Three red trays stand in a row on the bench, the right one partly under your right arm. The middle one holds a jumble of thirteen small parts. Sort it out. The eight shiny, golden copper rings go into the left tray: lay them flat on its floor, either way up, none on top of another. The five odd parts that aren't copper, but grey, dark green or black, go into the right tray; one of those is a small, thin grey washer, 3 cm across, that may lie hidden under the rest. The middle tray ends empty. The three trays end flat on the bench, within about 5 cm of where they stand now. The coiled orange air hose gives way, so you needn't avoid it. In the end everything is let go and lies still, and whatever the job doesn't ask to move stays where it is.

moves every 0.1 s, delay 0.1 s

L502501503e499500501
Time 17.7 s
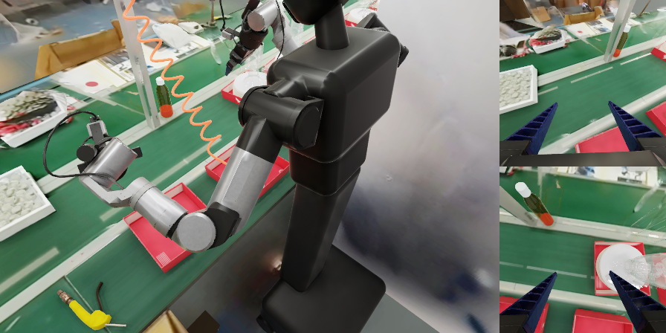C547 R483684558455584529553499585104e557657511 L396683429464557573590500544103e477653348

L506503511501501498500e498501503
L514505522501503495500e495503507
L521506533502504492500e492504512
L529508543502506491500e490505515
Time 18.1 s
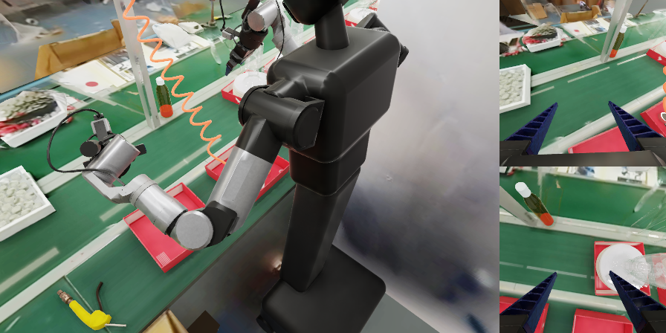C547 R483684558455584529553499585104e557657511 L402685439472559576591491541103e474654352

L537510550501507489500e489505518
L546509554500508488500e487505521
L553508557499509488500e486505524
L560508558498510487500e485504527
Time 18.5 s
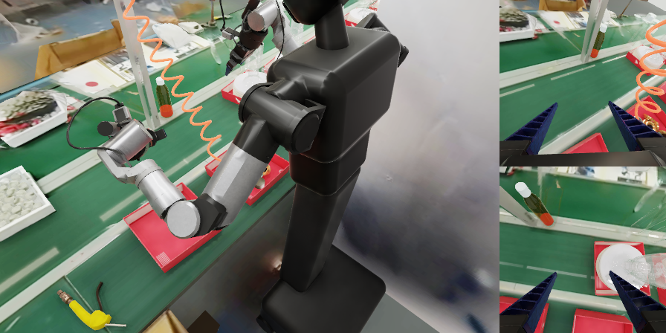C547 R483684558455584529553499585104e557657511 L419689458488562577591477533103e470655359

L567507556496511487500e484502530
L572507551494511488500e485501531
L576507544493511489500e485499532
L578508536491510490500e486497533
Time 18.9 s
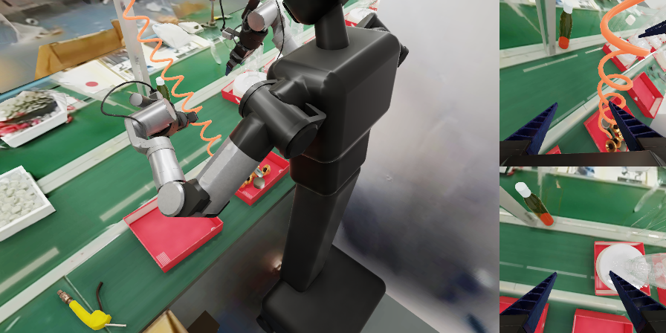C547 R483684558455584529553499585104e557657511 L448692479511568572589461523103e464655372

L577509527489510492500e486494535
L575510519488510495500e486492536
L570512509486509497500e488490535
L565514499486508500500e489488535
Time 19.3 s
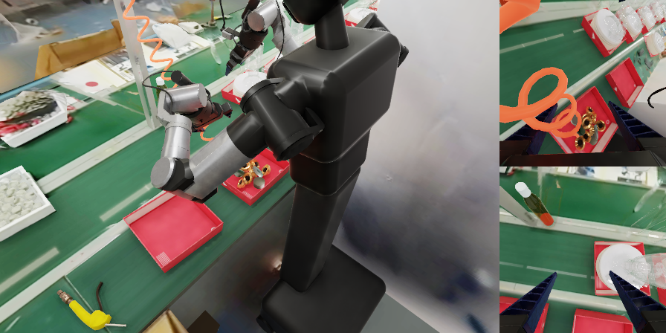C547 R483684558455584529553499585104e557657511 L478697487526579556587456521103e458652385

L556516492486507503500e490486533
L548518484485506504500e492485532
L538518480486504506500e493484530
L528519477487503508500e494484528
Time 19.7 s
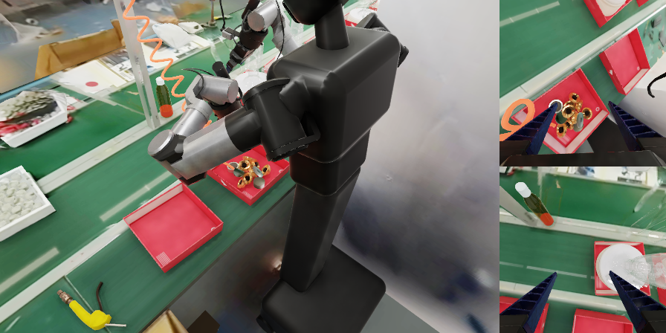C547 R483684558455584529553499585104e557657511 L498704481524590537591465524103e455647398

L519519474488502510500e496483526
L510517473490501511500e496483523
L504515474491501511500e497484520
L499514476492500510500e498485518
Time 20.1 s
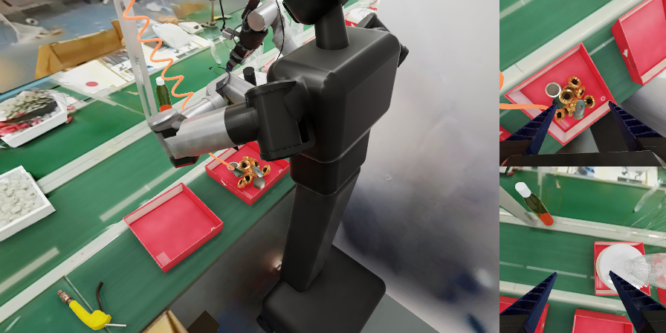C547 R483684558455584529553499585104e557657511 L503712470511597522594483528103e453640408

L496511479494499509500e499486515
L493509481495499509500e499488512
L493506485496500508500e500490511
L494504490498500505500e500493507
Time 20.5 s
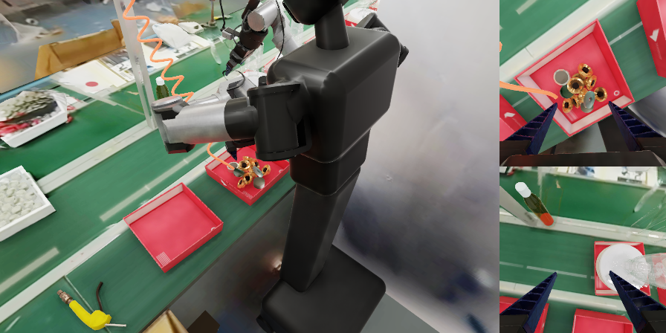C547 R483684558455584529553499585104e557657511 L501716462498599514595498531103e453635413

L497502495499500503500e500496504
L499501498e500498502
hold
hold
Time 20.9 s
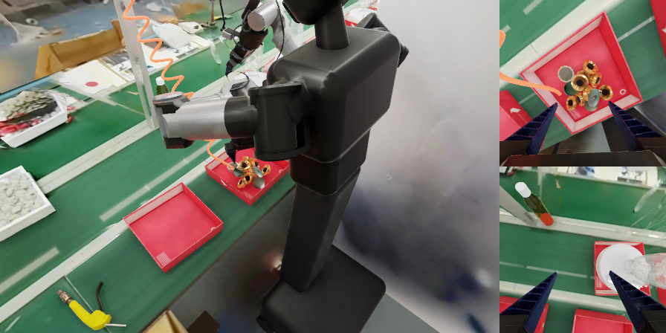C547 R483684558455584529553499585104e557657511 L500716461496599513595500531103e453634415

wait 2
L498505502500496500500
L496509505501492500500
L494517508501483501500
L493522510502475501500
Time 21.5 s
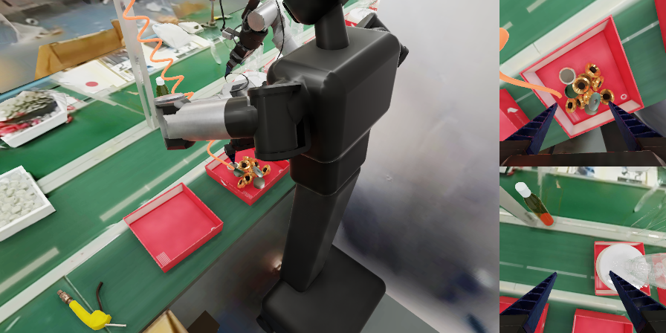C547 R483684558455584529553499585104e557657511 L498720464493599514590500544103e454636415

L494519507501481501460
L495514504500489500460
L498507502500494500465
L500503500500498500483
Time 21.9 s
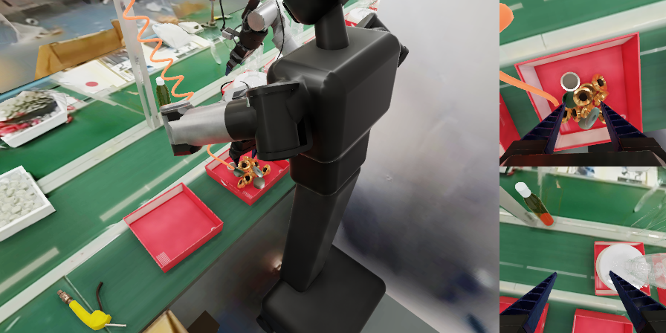C547 R483684558455584529553499585104e557657511 L496725466489598514579500561061e456641415

L501500500500500500494
hold
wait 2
L500503500
L499506501
